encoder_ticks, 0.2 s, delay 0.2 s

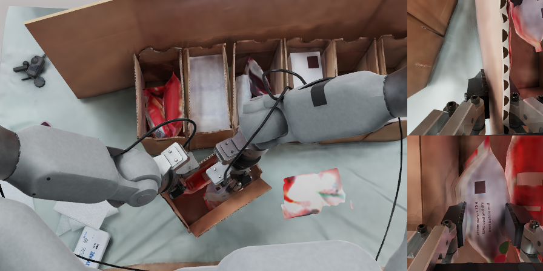R joints -147 -70 76 104 49 -21 -32, 276 19 91, -22 24 -95, 86 51 -7, 37. L joints 129 54 -54 -129 -99 16 -20, 291 119 124, 13 -22 -97, -87 -49 -1, 5. Camera 97 77 1275, 25 -1 -97, -6 -100 0
380,1251,2916,3226,2611,1806,1686,37,3519,2667,1434,583,923,2231,1824,5

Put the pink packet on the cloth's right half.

487,1297,2960,3326,2647,1756,1664,0,3519,2667,1434,583,923,2231,1824,0
